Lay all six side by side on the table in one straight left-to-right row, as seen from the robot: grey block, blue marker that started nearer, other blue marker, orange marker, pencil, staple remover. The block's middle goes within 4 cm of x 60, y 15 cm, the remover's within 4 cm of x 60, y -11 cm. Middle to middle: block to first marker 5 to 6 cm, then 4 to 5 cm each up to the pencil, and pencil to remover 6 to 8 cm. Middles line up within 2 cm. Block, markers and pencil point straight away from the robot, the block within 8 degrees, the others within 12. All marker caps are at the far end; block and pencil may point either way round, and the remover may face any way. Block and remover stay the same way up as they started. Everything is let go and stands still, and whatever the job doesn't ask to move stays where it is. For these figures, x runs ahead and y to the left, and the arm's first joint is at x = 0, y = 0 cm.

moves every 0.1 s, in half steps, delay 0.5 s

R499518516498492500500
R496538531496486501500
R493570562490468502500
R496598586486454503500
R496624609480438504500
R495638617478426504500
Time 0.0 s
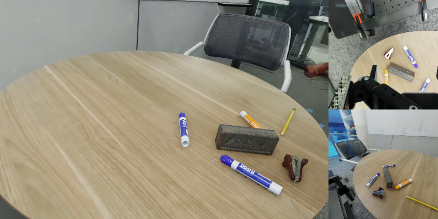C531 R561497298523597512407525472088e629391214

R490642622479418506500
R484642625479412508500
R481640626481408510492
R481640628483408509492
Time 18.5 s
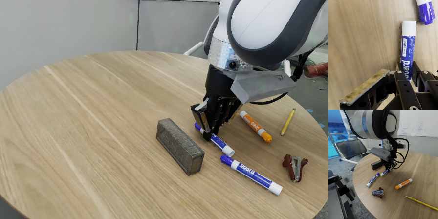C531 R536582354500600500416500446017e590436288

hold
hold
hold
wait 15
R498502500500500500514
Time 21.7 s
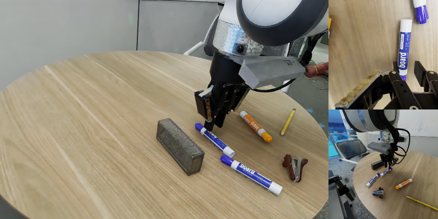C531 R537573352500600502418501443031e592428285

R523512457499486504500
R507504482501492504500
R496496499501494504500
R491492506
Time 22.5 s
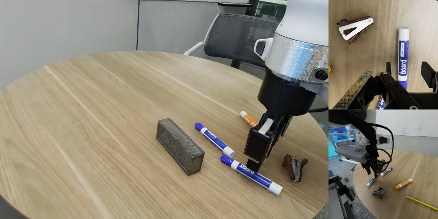C531 R552572326502600500434501425050e598415277

R496500503
R496502503
R496502503
R496502503
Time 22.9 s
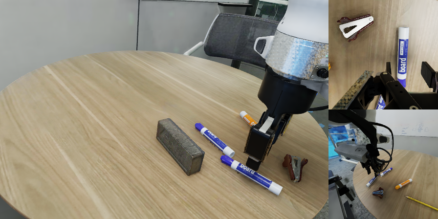C531 R551572327501600500435501424050e599415277

hold
hold
hold
hold
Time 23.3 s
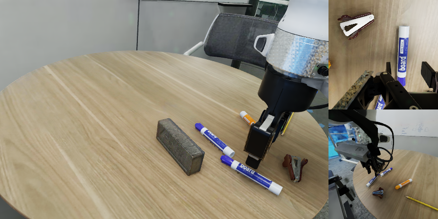C531 R551571327501600500436500423050e600415277

hold
R500504500
R500504500
R500504500
R500504500
R500504500
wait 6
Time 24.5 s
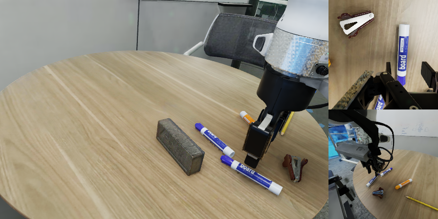C531 R551571327500600500436500423050e599415277

R500512500
R500526500
R498540502
R497550505
R495550507
R496548509
R497536507
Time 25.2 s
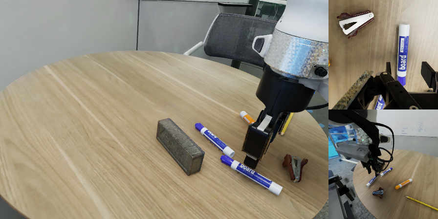C531 R551572327501600500436500423050e599416278

R501524504
R501512504
R499504504
R499500506
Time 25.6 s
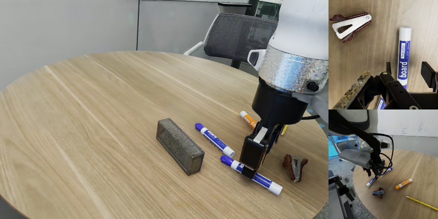C531 R551578326502600498436500423050e597419281

R499500506
R499500506
R499500504
R498500502504502501460
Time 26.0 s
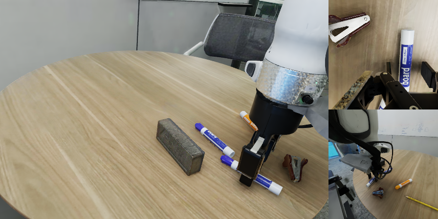C531 R551582326502600498437499423050e596422282

R500502498502502502460
R501502496500502500460
R503500495500500500462
R504500497500500500472
R504498499500500500481
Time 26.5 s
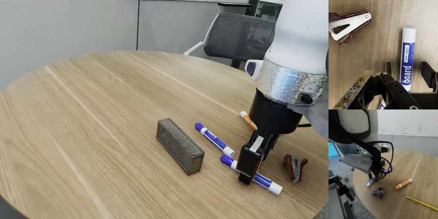C531 R551582327501600499436500423049e596422282

R502498500500500500483
R502498500500500500483
R502498500500500500483
hold
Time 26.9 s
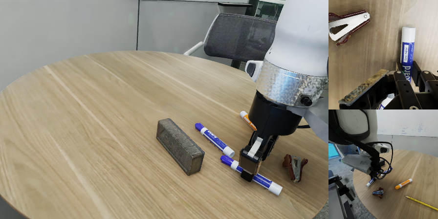C531 R551582327501600500436500423018e595422282

R502474500
R502452500
R490418510496506503490
R475388519495512507490
R441398543484528513490
R410418565477542520490
R389456582472544524490
R374488590470544524490
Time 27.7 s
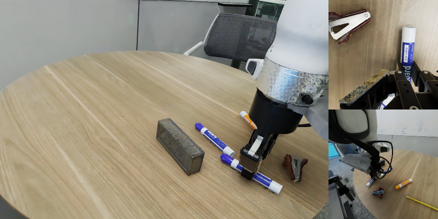C531 R550580328500600501436501423017e596421282

R397538568475530519490
R421578543480518512490
R446594518483510509490
R462590503487506506490
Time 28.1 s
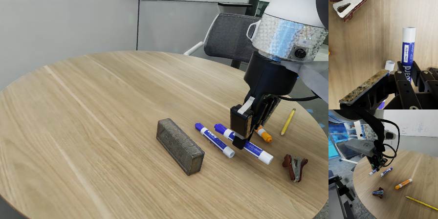C531 R543567335493600498426494433017e601417280

R468558502491504506490
R470526505493504505490
R473504507495502505490
R475494507497502505490
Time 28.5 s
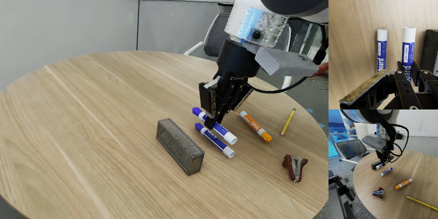C531 R532570345486599493418485445017e600425287

R478502504497502505490
R480512500495502505490
R483512497495502505490
R486512499494502503490
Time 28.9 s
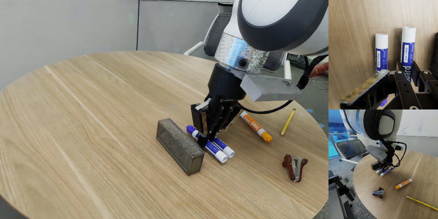C531 R531580345486598490417482446017e598433292

R486506499
R484502501
R486500499
R486500499
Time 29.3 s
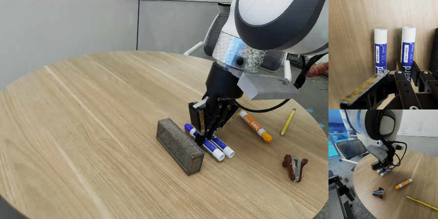C531 R530580346485598490418482446017e598434292

R489500496
R493502495
R497500496
hold
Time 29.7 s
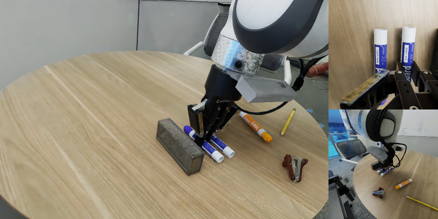C531 R529581346485598490417482447017e598435293

hold
hold
hold
hold
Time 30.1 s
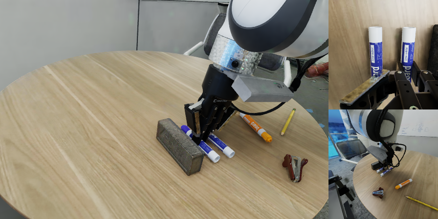C531 R528581346484598489417480448017e597436293

hold
R502500500500500500514
R502500500500500500513
R502498500500500500513
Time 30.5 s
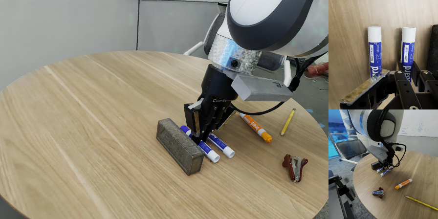C531 R527581346484598488417480448017e597436293

R502494500500500500506
R502470500
R502444500
R513416504506474501500
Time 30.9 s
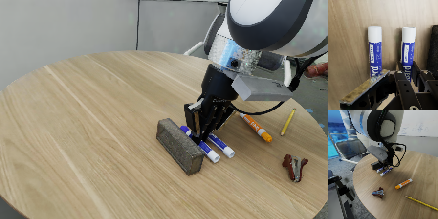C531 R527581346484598488417480447021e597436293

R526394507511450502500
R550404515517420503500
R571422519523400502500
R583450521524388500500
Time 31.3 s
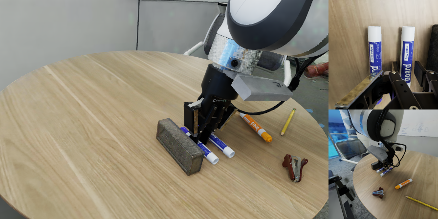C531 R527580346483598488417480447030e598435293

R585470521524382500500
R579484520524380500500
R573490521522380500500
R567490522522378500505
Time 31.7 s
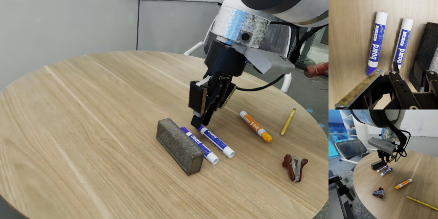C531 R528568349483598489435480427030e602430291

R563492523522378498505
R559494524520378498508
R557498524518378499500
R556500526516378499508
